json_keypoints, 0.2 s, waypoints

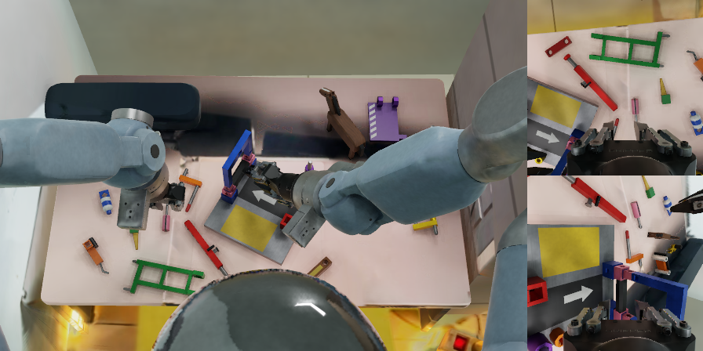R 545 -31 83, 54 47 -70, 40 58 71, 34. L 488 122 110, 14 -9 -99, 22 97 -5, 29. Camera 5 8 1215, 43 -5 -90, -11 -99 0
{"right": {"points": [480.0, -88.2, 166.9, 534.0, -47.3, 64.2, 555.7, -15.7, 102.6]}, "left": {"points": [471.3, 132.0, 228.4, 492.9, 145.7, 108.6, 482.3, 97.9, 111.3]}}

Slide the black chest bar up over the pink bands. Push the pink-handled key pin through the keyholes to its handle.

{"right": {"points": [479.9, -88.2, 166.9, 534.1, -47.1, 64.4, 555.7, -15.8, 102.4]}, "left": {"points": [468.6, 137.0, 211.5, 491.1, 154.0, 92.2, 481.9, 104.6, 94.1]}}
